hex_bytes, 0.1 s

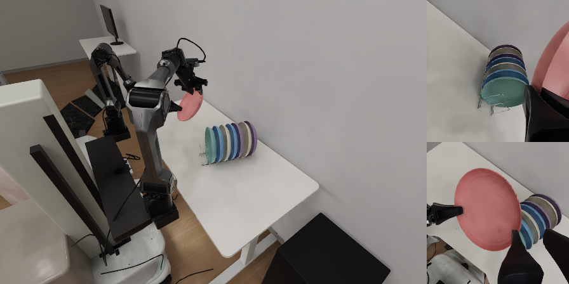R -75 396 836, 28 82 50, 94 -13 -31, 37. L -183 557 960, 96 28 -6, 21 -83 -52, 5. Camera 805, 0 64 77, 100 0 0

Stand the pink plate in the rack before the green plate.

7FE7F587B80C801801A45800800800800800800FFF
